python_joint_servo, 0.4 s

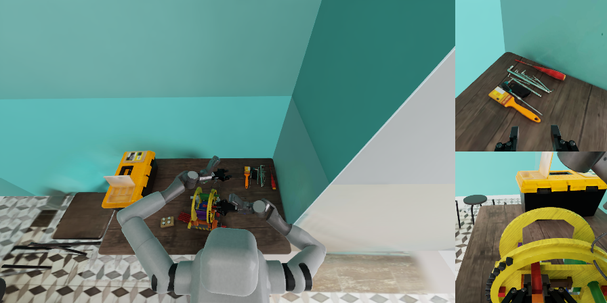R joints 30 42 -48 -118 40 24 29, 337 82 227, 14 96 -26, 99 -14 1, 12. L joints -93 45 103 -93 -89 17 -15, 543 5 256, 40 -80 -44, -87 -48 9, 40. Camera -48 -1 1192, 64 1 -77, 0 -100 -1
right.servo_j([0.520, 0.737, -0.842, -2.064, 0.703, 0.422, 0.511])
right.gripper.move(0.012)
left.servo_j([-1.632, 0.789, 1.791, -1.627, -1.550, 0.293, -0.265])
left.gripper.move(0.040)

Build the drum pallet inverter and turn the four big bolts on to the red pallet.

right.servo_j([0.529, 0.732, -0.840, -2.047, 0.704, 0.419, 0.520])
right.gripper.move(0.000)
